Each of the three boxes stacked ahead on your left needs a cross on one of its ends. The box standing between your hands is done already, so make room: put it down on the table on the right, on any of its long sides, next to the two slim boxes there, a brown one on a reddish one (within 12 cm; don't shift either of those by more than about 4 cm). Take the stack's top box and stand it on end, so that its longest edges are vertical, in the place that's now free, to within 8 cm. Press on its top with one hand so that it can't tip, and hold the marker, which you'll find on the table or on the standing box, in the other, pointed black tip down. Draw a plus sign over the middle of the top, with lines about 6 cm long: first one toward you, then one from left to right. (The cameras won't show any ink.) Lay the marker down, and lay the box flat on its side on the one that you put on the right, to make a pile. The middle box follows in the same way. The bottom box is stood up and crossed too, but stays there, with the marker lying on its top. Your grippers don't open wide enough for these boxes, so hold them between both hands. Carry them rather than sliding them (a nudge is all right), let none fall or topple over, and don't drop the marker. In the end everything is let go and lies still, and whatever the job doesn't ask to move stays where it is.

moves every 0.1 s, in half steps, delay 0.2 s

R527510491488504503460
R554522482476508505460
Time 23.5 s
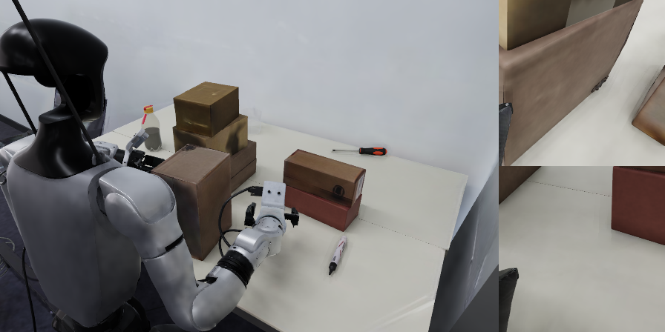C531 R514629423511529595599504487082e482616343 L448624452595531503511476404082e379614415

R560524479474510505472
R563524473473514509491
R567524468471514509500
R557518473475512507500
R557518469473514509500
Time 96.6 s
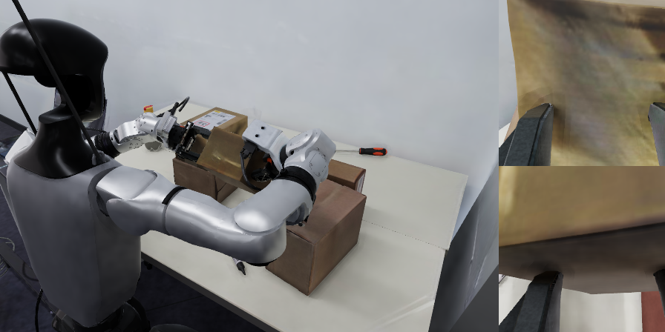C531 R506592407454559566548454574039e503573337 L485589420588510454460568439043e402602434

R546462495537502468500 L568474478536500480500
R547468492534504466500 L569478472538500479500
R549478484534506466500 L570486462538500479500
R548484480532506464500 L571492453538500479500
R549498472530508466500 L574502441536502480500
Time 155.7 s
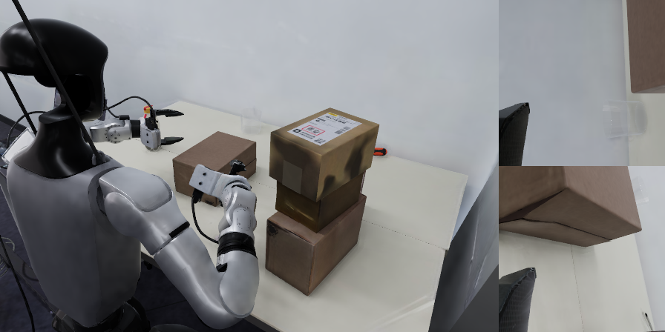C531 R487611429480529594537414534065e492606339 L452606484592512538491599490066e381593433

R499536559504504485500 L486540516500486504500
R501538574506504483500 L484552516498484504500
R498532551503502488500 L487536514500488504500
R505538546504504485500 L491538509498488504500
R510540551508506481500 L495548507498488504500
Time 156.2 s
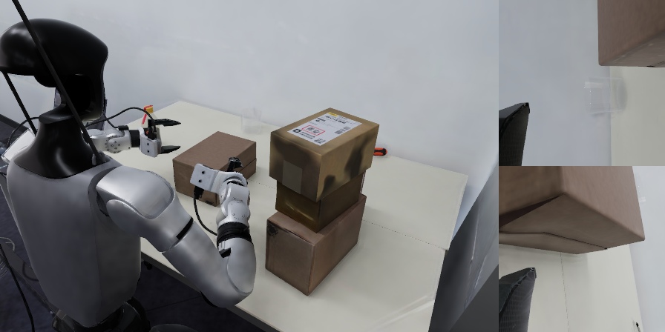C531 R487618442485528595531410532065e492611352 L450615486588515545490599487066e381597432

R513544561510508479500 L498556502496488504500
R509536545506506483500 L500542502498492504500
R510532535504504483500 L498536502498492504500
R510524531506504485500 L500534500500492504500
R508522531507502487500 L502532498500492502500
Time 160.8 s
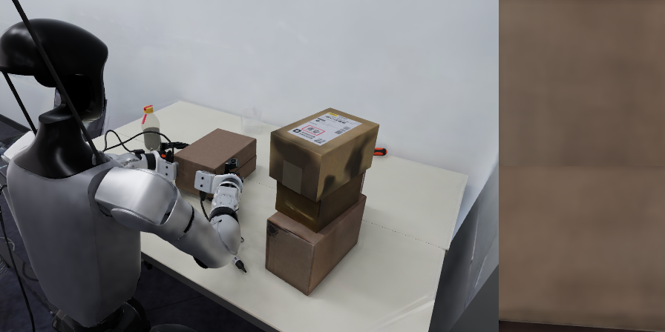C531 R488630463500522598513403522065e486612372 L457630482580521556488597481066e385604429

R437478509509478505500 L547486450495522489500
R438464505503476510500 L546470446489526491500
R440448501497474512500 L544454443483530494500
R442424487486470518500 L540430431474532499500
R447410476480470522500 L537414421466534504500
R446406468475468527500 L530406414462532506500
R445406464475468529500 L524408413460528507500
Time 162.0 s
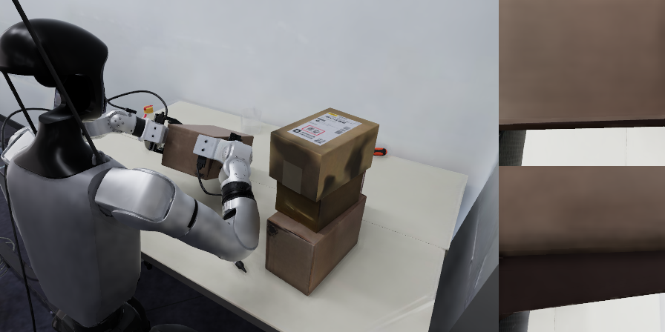C531 R485608451477550583531423555065e495604371 L454608470578553532469578446066e378589432

R448454450469480530500 L500450417456526503500
R452464447467484528500 L499460420456524503500
R452472447467488526500 L497466420456524501500
R454480447465490526500 L497472422456522501500
R456486449465492524500e520456500 L497476424456522501500
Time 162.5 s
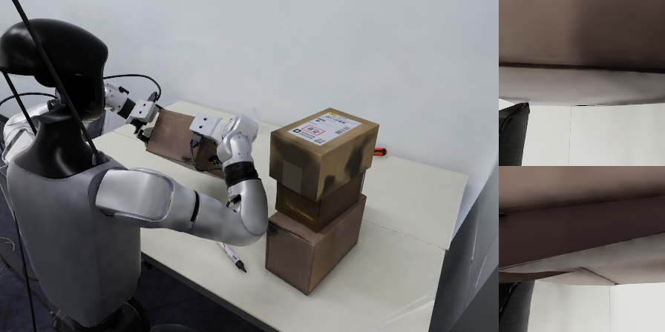C531 R479600440461565566541449575065e500596373 L448601458574567506458552426066e376582432

R460492448465494524500e522454495 L497482426456520501500
R460502446462494522500 L497488426454520501500
R460510448461496525500 L494496430454518503500
R464510450460496521500 L498498432454518501500
R468514451460496519500e510472497 L500502434454516501500
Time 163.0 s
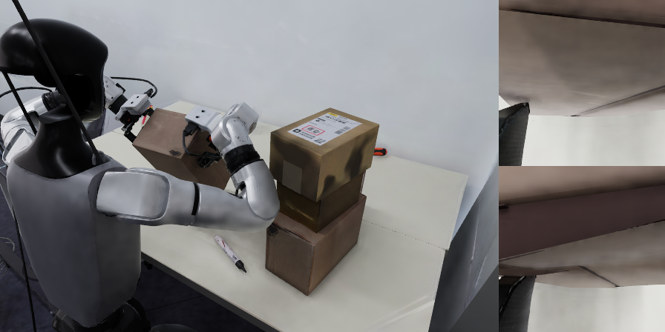C531 R475600430453574549548474584065e503589372 L444601448569571483452527416066e375580432

R470518451460496519500e509472495 L500508434454514501500
R470524453458496521500 L503514435452514504500
R471526457460496521500 L503518441452512504500
R477516473474496515500 L509508457466510498500
R480514482478494515500 L512508462469510496500
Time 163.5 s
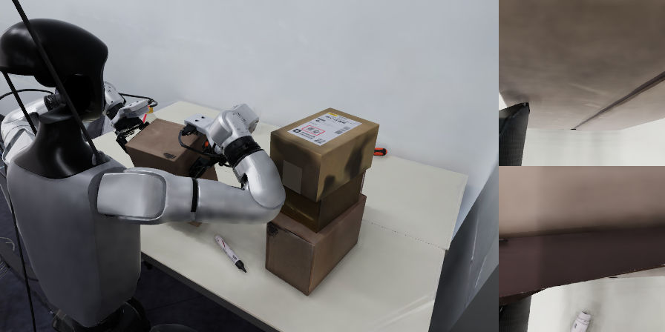C531 R472605419446580527552506585065e505584371 L442606438562567459448496415066e376581432

R481514488480494516500e502488500 L512510468471508493500
R482516488480494518500e502486500 L512512468469508494500
R481508492488494516500 L515502474479508492500
R482506500497494512500 L514498480487508491500
R482504504501494508500 L514500484493508489500
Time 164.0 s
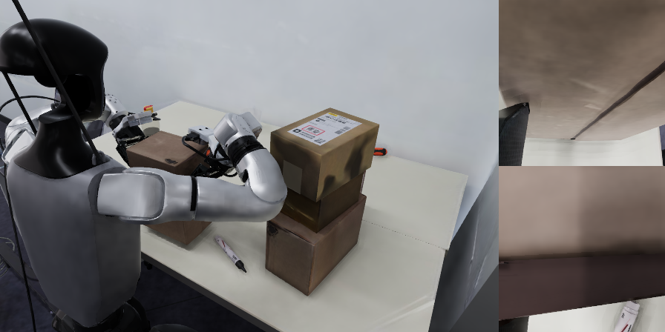C531 R472610416441580515552523582065e505583370 L441611434560561447449478417066e377584433

R483506506505492507500e500498500 L516502484495508489500
R483506506505492507500e500496500 L516504484497508488500
R481506506505492509500 L516504484497506488500
R481500506505492509500 L514500484497506488500
R481494506505494509500 L514494484497508490500
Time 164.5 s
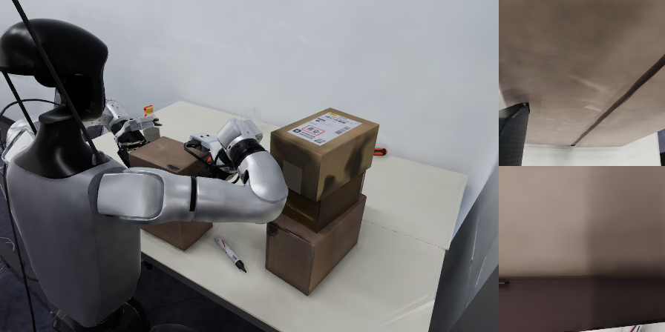C531 R472614415441580513552524582065e506583369 L441614434560560446449477417066e377586433

R481490506505494507500 L514492484497508490500
R481490506505494507500 L514490484497508490500
R481490506505494507500 L514490484497508488500
R481488506505492509500 L514490484497508490500
R483488506505492509500 L514488484497506490500
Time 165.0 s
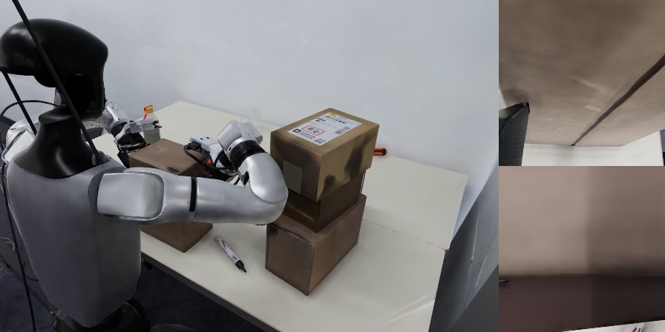C531 R472615415441580513552524582065e506583369 L441614434560560446449477417066e377586432

R483488508505494509500 L514490484497506490500
R483488508505494507500 L516490484497506490500
R494494503503500506500 L505494493497502494500
R504500498500504502500 L494500503498498498500
R509498495 L489500505
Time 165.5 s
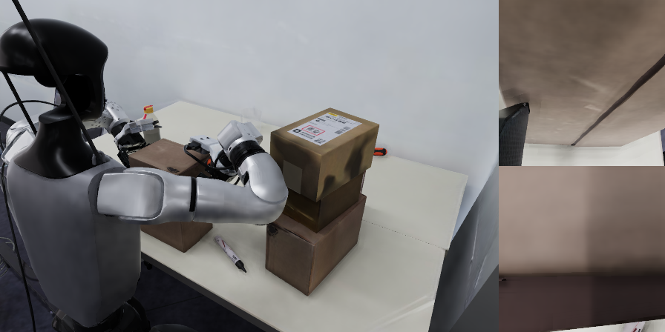C531 R472615415441580513552524582065e506583368 L441614434560560446448477417066e377586432

R515498492 L485500510
R525496489 L478498515
R531496486 L474496517
R516494486506506497475 L476474519505498493460
R498496486509506491475e505486473 L482452516511496489460
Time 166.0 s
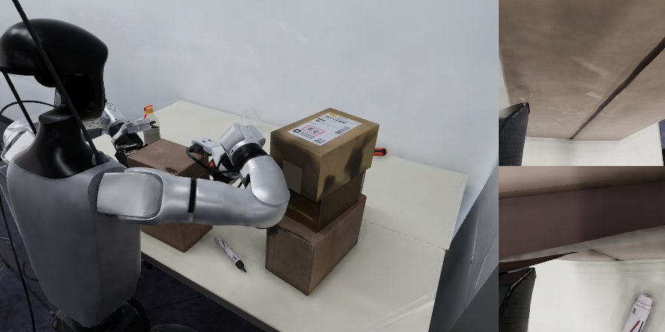C531 R474615412441580513551524583065e506582365 L438615436560559446448477417066e375585431

R498500484512510482485e505488471 L489428511514496484460
R506506479510516481500 L496414502516498480468
R512510479510518481500 L500414500516500480480
R532516480509526477500 L503412494516502480500
R552524480509534475500 L509412487518504480500e488458485
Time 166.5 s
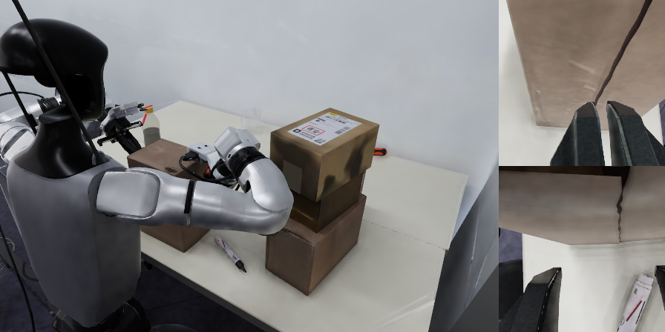C531 R474617408452585522558512581041e507581359 L435602438567558454449490415000e371579429

R545518487506528483500 L509438487512502484500e493468489
R547526489502526486500 L514456482510504485500
R551536488500528486500 L520468478508506485500
R554544482498530484500 L520464478512506484500
R545540489499524488500e495498472 L518478480511506489500
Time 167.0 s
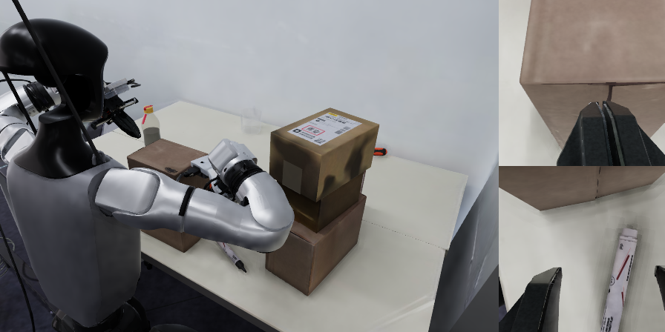C531 R482624403468590530572503569041e507583352 L438589435572555458446506416000e370574427

R535538492497518492500e498496482 L516494484507506491500
R523538489494514497500 L516502486505506493500
R517536490494512499500 L515502490503504494500
R515528492496510498500 L509504493504502496500
R517524492496510498500 L507504495
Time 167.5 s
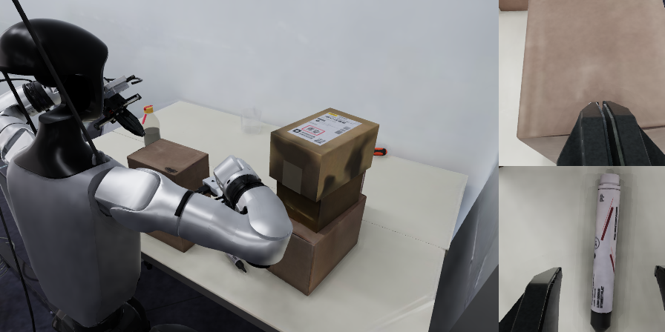C531 R487632401477592531580499561041e506585347 L442588431573553457442515420000e370574427

R515520494496510498500 L506504497502500496500
R515518494496508498500 L506502497
R515518494496508498500 L506502497502502496500
R515520492496508498500 L506500497
R513514494498508498500 L504500500
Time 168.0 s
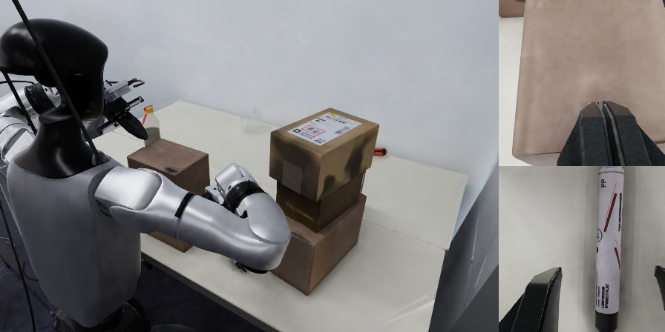C531 R488636400478593530581500558041e505586347 L443589430574552457442517421000e370574427

R512508497498506498500
R510504497
R510502499
R510502497
R510502497
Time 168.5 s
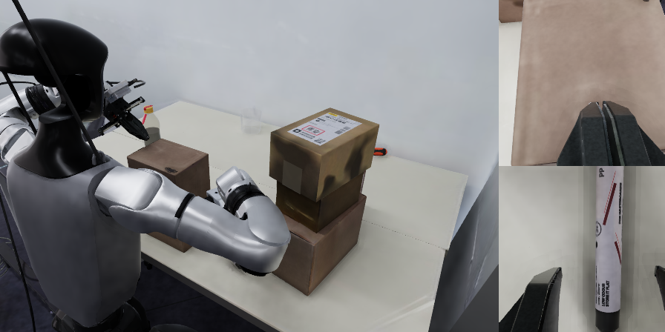C531 R489637400479593530582500557041e505587347 L444589429574552457441518421000e370575428

R508502497
R506500499
R504500500
hold
hold
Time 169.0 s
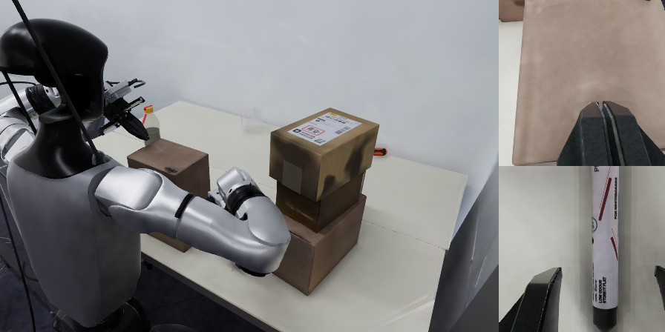C531 R490637399480593530583500556041e505587346 L444589429574552457442518421000e370575428

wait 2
R502506500
R502512500
R502516500
R500518498
R498514500
R494514501
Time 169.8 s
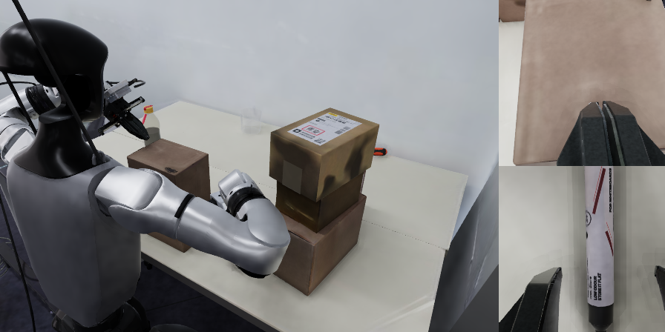C531 R491639399481594530583500555041e505587346 L444588429574552457442518421000e370575428

R494516503
R494516501
R496516500
R494518501
R494516503
